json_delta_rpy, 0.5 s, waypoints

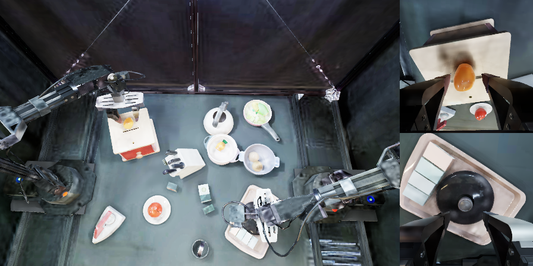R -88 -226 69, 1 1 -100, 100 3 1, 47. L 224 237 140, -16 -4 -99, 14 -99 2, 45. Camera -140 -26 922, 38 1 -93, 3 -100 0

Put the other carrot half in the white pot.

{"right": {"position": {"x": 0.7, "y": 0.9, "z": 0.4}, "rotation": {"roll": -0.2, "pitch": 0.2, "yaw": 0.1}, "grip": 0.77}, "left": {"position": {"x": -5.4, "y": -1.1, "z": -14.5}, "rotation": {"roll": 0.7, "pitch": 1.0, "yaw": -0.7}, "grip": 0.75}}
